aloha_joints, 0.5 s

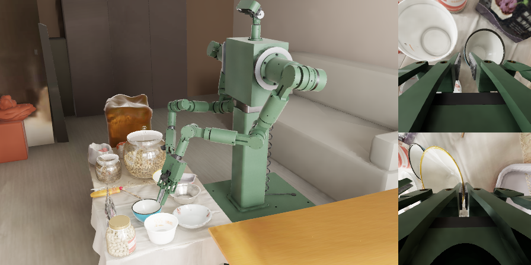R joints 111 -114 71 76 4 -82 -131, 469 -99 136, 20 42 -89, -37 -81 -46, 3. L joints -100 -117 121 -71 30 76 -63, 580 161 121, 38 -1 -93, 41 -89 18, 18. Torso joints 25. Base. Camera 909 1574 976, -32 -88 -34, -94 34 0
[-1.742, -2.040, 2.108, -1.242, 0.522, 1.322, -1.102, 0.21, 1.930, -1.984, 1.242, 1.320, 0.063, -1.434, -2.288, 0.04, 0.025, 0.000, 0.000, 0.000]

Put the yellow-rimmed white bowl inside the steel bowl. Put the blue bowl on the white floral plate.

[-1.774, -2.022, 2.097, -1.153, 0.502, 1.251, -1.132, 0.23, 1.930, -1.984, 1.242, 1.320, 0.063, -1.434, -2.288, 0.00, 0.025, 0.000, 0.000, 0.000]
